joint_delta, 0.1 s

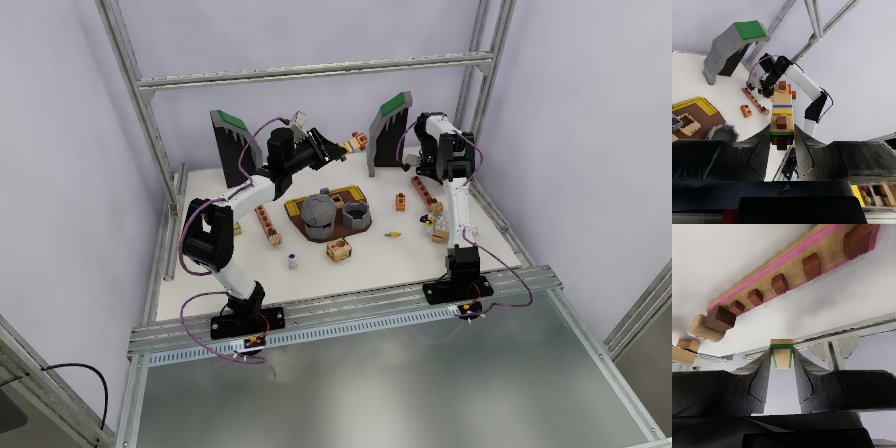R joints -5 137 125 -81 14 -69, 433 -416 72, -8 -23 -97, 91 -42 3, 31. L joints -36 71 57 16 20 -47, 292 -4 339, 57 -82 2, -58 -38 72, 31. Camera -687 178 999, 72 -13 -69, -18 -98 0

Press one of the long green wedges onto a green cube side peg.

R496390453488459501469 L517497470545510455469
